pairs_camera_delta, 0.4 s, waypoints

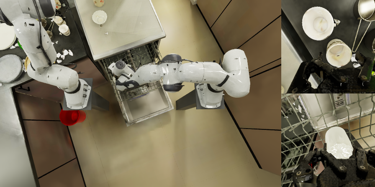R -213 -133 1437, -21 20 96, 5 98 -19, 64. L -620 -559 1195, 0 18 98, -100 -3 0, 88. Camera 1129, 0 -18 -98

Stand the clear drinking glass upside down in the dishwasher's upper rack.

R: position x=+0 y=+2 z=+12 rotation rx=+0.1 ry=+0.1 rz=-0.1 grip=-40 | L: position x=+0 y=+2 z=+11 rotation rx=+0.2 ry=+0.0 rz=+0.0 grip=-1
